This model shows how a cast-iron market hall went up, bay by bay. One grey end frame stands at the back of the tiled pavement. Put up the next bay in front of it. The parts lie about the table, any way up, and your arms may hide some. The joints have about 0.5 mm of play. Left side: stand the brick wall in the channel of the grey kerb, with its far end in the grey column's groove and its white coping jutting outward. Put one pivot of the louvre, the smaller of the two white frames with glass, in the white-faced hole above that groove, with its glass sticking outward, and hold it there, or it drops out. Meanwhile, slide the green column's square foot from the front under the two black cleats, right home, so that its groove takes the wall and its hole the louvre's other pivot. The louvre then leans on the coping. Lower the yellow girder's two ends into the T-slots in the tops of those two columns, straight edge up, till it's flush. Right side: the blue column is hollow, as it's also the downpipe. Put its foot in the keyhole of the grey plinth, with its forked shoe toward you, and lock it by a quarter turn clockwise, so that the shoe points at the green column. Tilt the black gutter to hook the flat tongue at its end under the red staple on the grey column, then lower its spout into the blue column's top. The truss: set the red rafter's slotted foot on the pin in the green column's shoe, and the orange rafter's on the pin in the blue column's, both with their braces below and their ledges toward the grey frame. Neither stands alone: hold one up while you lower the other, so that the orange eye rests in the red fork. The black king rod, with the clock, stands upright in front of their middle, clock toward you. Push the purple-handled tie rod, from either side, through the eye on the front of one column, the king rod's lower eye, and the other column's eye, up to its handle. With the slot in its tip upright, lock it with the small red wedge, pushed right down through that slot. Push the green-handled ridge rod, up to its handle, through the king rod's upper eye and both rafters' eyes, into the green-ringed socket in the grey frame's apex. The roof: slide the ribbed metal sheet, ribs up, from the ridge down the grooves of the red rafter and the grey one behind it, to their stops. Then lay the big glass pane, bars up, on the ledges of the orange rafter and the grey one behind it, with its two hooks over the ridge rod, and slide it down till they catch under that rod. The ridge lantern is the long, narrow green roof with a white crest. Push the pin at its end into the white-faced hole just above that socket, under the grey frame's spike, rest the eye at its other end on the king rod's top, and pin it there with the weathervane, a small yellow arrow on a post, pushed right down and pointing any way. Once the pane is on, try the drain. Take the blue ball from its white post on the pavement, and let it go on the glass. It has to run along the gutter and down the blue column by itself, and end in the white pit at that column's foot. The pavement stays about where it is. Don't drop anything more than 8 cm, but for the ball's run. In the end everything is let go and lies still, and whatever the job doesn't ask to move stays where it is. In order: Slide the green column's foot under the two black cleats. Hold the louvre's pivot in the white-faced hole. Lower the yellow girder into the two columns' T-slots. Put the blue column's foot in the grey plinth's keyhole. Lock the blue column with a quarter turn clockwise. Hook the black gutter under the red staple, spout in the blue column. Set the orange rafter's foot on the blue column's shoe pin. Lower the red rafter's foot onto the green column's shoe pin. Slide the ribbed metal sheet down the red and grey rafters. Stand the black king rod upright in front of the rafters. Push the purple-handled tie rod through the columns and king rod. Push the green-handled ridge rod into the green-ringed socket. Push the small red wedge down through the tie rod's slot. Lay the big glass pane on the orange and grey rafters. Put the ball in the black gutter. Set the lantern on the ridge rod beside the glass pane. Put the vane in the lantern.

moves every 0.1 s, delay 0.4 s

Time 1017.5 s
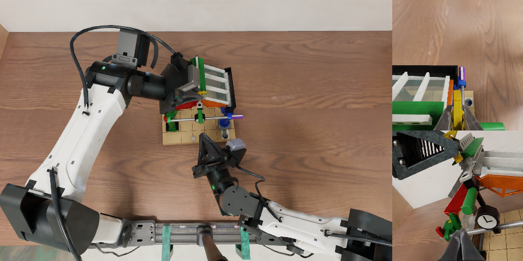C571 R503645295464500593580552531000 L503631316586550507509498400008

L505486484502506495493
L505487484502506495493
L505487484502506495493
L505487485502506495493
L505488485502506495493
L505487487502505495493
L505487488502504495493
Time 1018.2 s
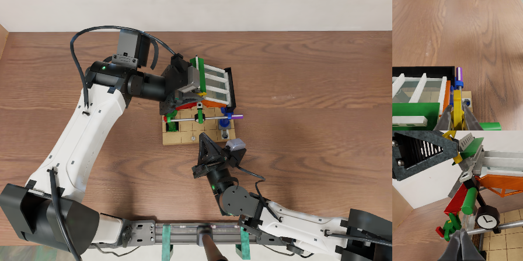C571 R503645295464500593580552531000 L503631315587550505507499400008

L504488488501504496493
L504488488501504496493
L505488489501504496493
L505487490502503495493
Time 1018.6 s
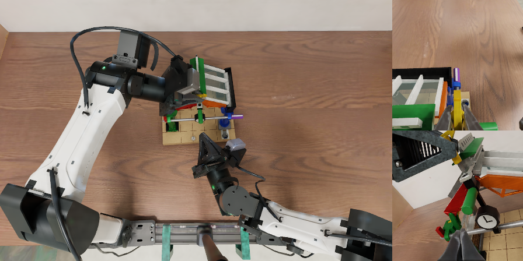C571 R503645295464500593580552531000 L503631314587549504505499400008

L505487490501503495493
L505487490501503496493
L505488489501503496493
L504488489501503496493
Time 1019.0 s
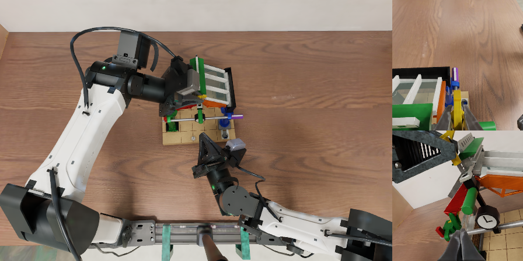C571 R503645295464500593580552531000 L503631313587549503504499400008

L504488489501503496493
L505488490501503496493
L504488490501503496493
L504488489501503496493
L504488490501503496493
L504489490500502497493
L504491491500501498493
L504492491
L504493491500501499493
L504494492500500500493
L504495492500500501493
L504495492
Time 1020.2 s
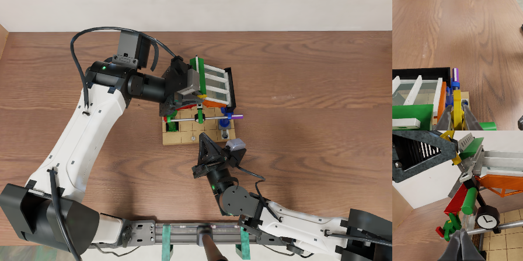C571 R503645295464500593580552531000 L503631313587549503504499400008

L503495493500500501493
L503495493500499501493
L503495493500499501493
L503496492499499501493
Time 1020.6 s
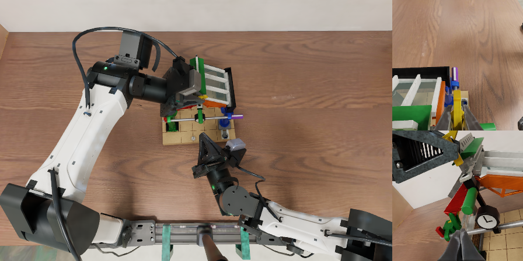C571 R503645295464500593580552531000 L504632313586551503505499400008

L503496492500500501493
L503494492
L503493492
L503493492
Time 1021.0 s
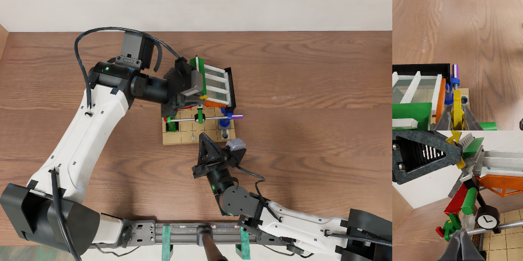C571 R503645295464500593580552531000 L504633313585553504506498400008

L503492492
L503492492
L503492492
L503492492
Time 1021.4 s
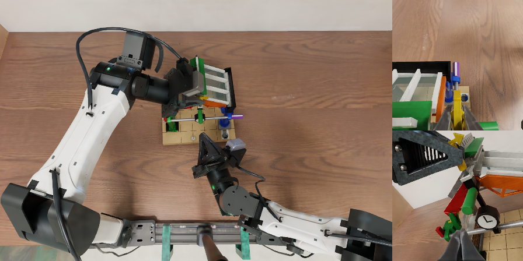C571 R503645295464500593580552531000 L504633314584554505507498400008

L503492492
L502492492
L502493493
L501495495
L501497496
L500498496
L500498496
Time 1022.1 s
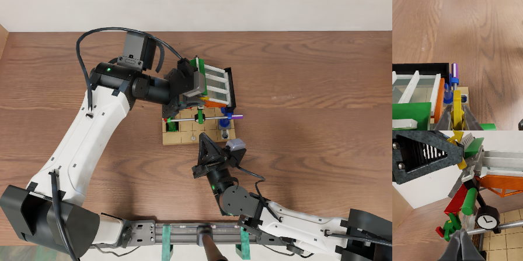C571 R503645295464500593580552531000 L504632313584554505506499400008

L500498497
L500498497
L500498497
L500498497
L500498497
L500498497
L500498497
L501498497
L501498498
L501499499
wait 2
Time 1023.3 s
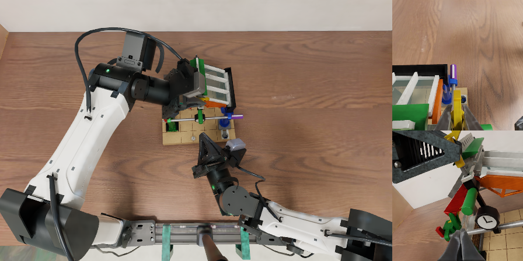C571 R503645295464500593580552531000 L504632312584554505506499400008

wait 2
L500499501500499500493
L499499502
L498499503500498500493
L498499505
L497499506501497500493
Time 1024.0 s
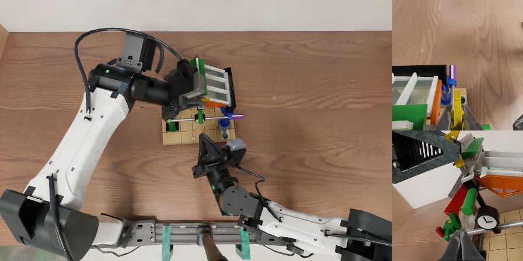C571 R503645295464500593580552531000 L504632312584554504506498400008

L497498507
L498499505
L498499504
L498499504
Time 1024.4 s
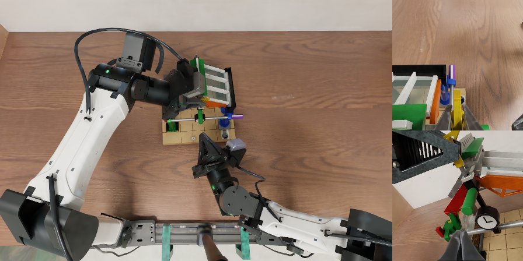C571 R503645295464500593580552531000 L504631312584554505507498400008

L497499504
L497499505
L498499505
L498499504
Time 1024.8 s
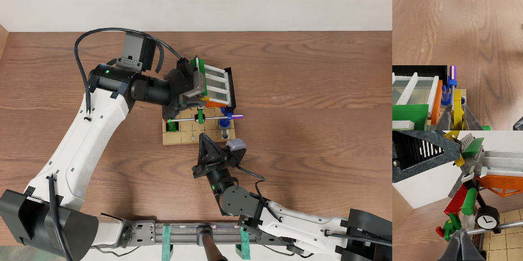C571 R503645295464500593580552531000 L504631312584553505508497400008

L497499505
L497499505
L498499505
L498499505
L497499505
L498499504
L498499504
L497499504
L497500505
L497500506
L496500506502498501493
L496500507502498501493
L496500508502497502493
L495500508503497502493
L495500508503497502493
L495500508503497502493
L495501507502497502493
L495501507502498502493
L495501507502498502493
L495501507502498502493
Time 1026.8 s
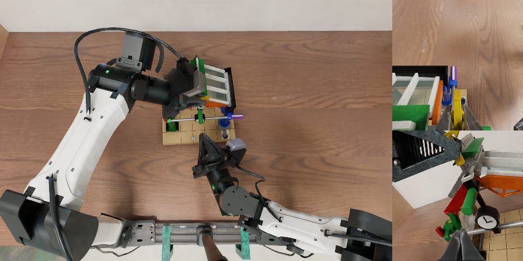C571 R503645295464500593580552531000 L505631312585553505508497400008

L495501507502498502493
L495501507502498502493
L495501507502497502493
L495501507502497502493
L496501506502498502493
L496500506502498501493
L496500506502498501493
L496500506502498501493
L496500506502498501493
L496500506
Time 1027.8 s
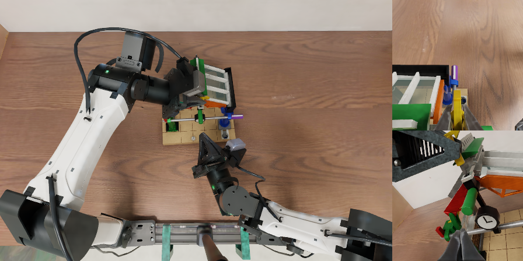C571 R503645295464500593580552531000 L504631313584554506509497400008

L496500506502498501493
L497501504
L498501503
hold
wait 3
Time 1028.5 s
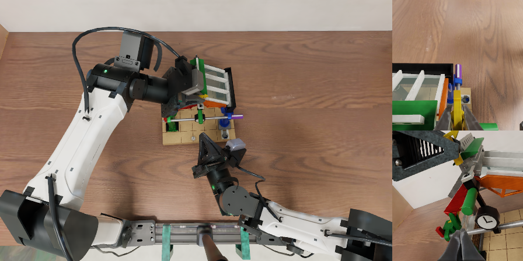C571 R503645295464500593580552531000 L503631314584554508510499401008

L501500499
L502501498500501501493
L502501497
L503501495499501501493
L503501495
L503501496
L503501496
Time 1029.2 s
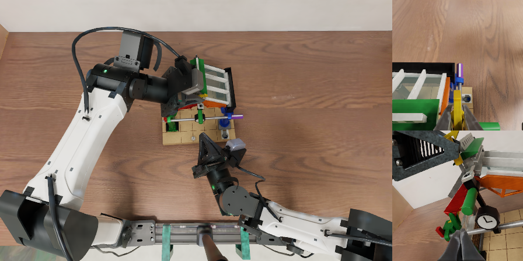C571 R503645295464500593580552531000 L503631314584554509511500401008

L503501496
L503501496
L502501496
L502501496
L502501497
L502501497
L502501497
L502501497
L502501497
L502501497
L501501498
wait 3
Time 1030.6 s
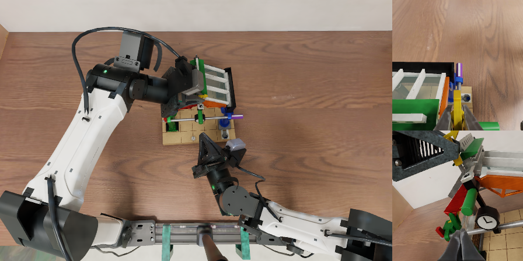C571 R503645295464500593580552531000 L503631314583555508510499401008

L501499499499501499493
hold
L502498499
L502498499499502498493
L502498498499502498493
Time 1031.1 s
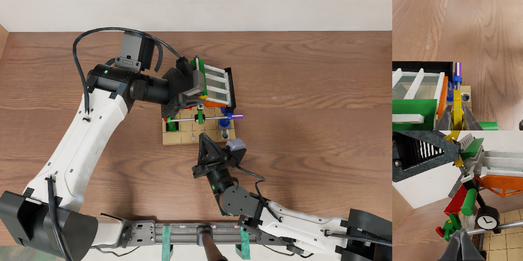C571 R503645295464500593580552531000 L503632313583555508510499401008

L502497498499502497493
L502497498499502497493
L502497498499502497493
L502497498499502498493
L502497499
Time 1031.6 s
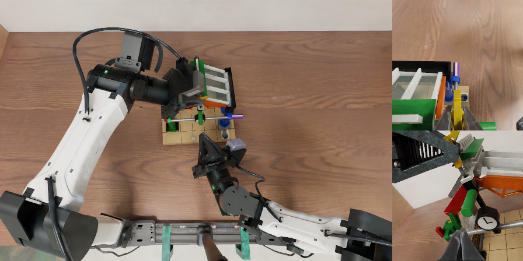C571 R503645295464500593580552531000 L504632313583555507510498401008

L502497500
L502496501
L502496501501501497493
L502496501
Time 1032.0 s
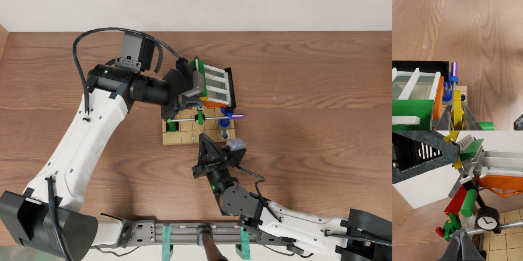C571 R503645295464500593580552531000 L503632312583555506510496401008

L502496501
L502497500
L502497500
L502497500
L502497500
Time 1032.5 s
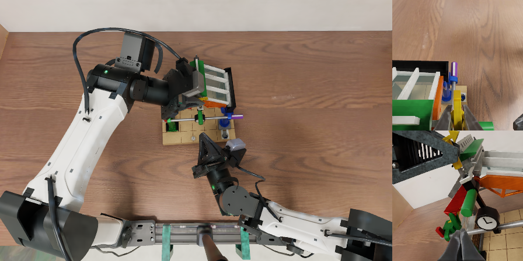C571 R503645295464500593580552531000 L503632312583555506510496401008

L502497500
L502498499
L502498499
L501498499
L501498499
L501498499
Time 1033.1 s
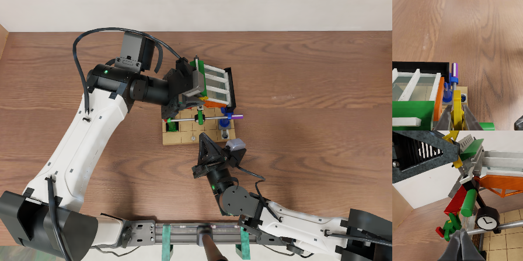C571 R503645295464500593580552531000 L504632312584555506510497401008

R500499504501499500500 L501498499
R500499509502499501500 L501498499
R499500512503497501500 L501498499
R499502513503497499500 L501498500
R498503511503496498500
R497503508502496497500
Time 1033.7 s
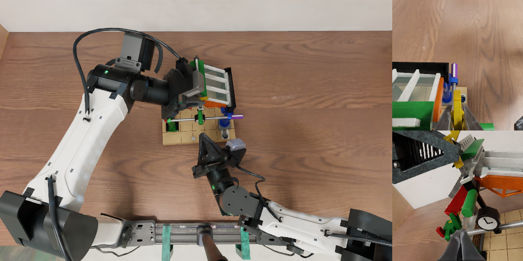C571 R503644295463498593578554532000 L504632312584554506509497400008

R498503507502497497500
R498502507502497498500
R499502507502497498500
R499502507502497498500
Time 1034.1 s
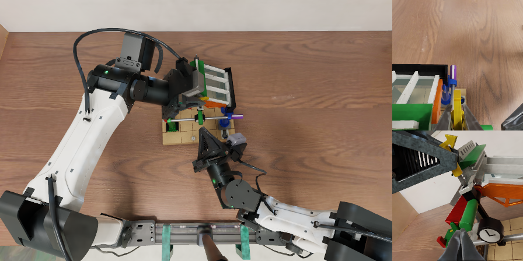C571 R503644299462495592577554535000 L504631312584553505509496400008

R499501506502497498500
R499502505502498498500
R500501504502498498500
R500502503501499497500
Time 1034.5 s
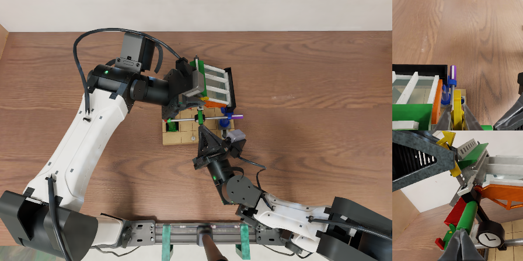C571 R502644301460494591576554537000 L504631312585553505509496400008

R501502503
R501502503
R501502503
R501502503
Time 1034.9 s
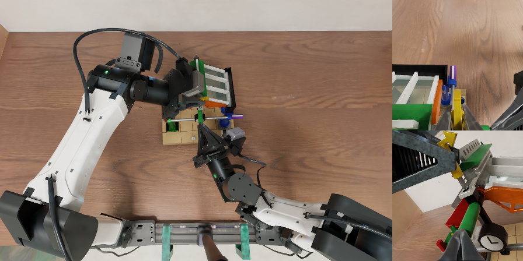C571 R502644301458493590575554539000 L504631312585553505509496400008

R502502503
R502502503
R501502503
R502502503
R502502503
R502502502
R502502503
R502502502
R502502502
R502502503 L500500501498499501493
R502502502 L500501501497498501493
R502502502 L499502502497498501493
R502502503 L498503503498497502493
R502502502 L498504503499497503493
R502502503 L497505504499497503493
